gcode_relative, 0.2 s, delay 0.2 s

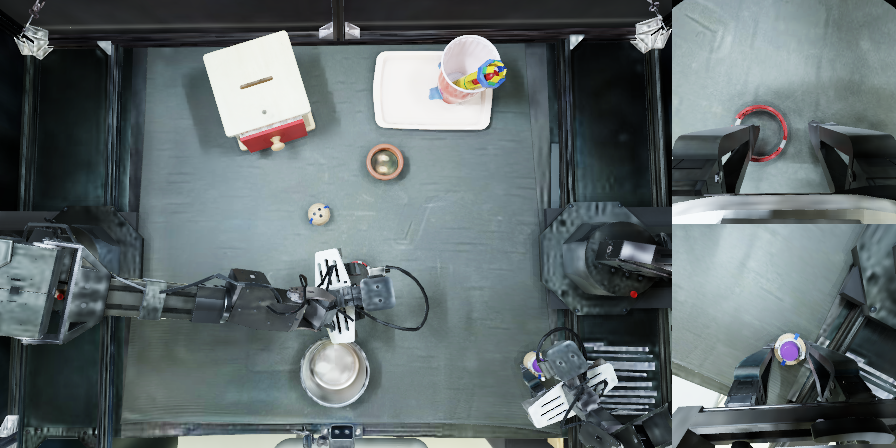R -188 -355 20, 33 18 -93, 47 -88 0, 39. L -50 -38 32, 9 -50 -86, -98 -18 0, 39. Camera 3 -6 849, 8 1 -100, 0 -100 -1

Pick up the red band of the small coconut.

T1 G91 G1 X0.0 Y0.0 Z0.0 A0.0 B0.0 C0.0 S0.0
T2 G91 G1 X-0.3 Y-0.6 Z-5.0 A0.0 B0.0 C0.0 S39.2
